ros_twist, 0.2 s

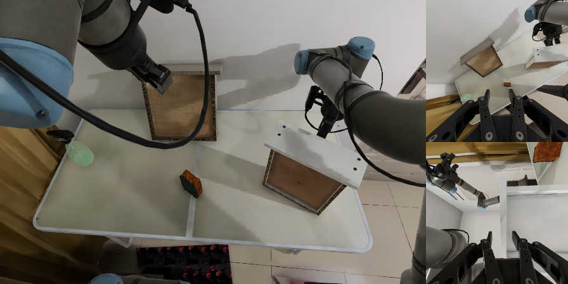R 416 -251 290, -87 50 5, -4 2 -100, 50. L 357 157 554, 42 -3 -91, -50 -84 -21, 50. Camera 5 -1 853, 57 8 -82, 5 -100 -7

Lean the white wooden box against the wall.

right_twist: {linear: {x: 0.133, y: -0.137, z: 0.006}, angular: {x: 0.00, y: 0.00, z: 0.00}}
right_gripper: {position: 0.050}
left_twist: {linear: {x: -0.045, y: -0.192, z: -0.078}, angular: {x: -0.31, y: -0.60, z: -0.33}}
left_gripper: {position: 0.050}
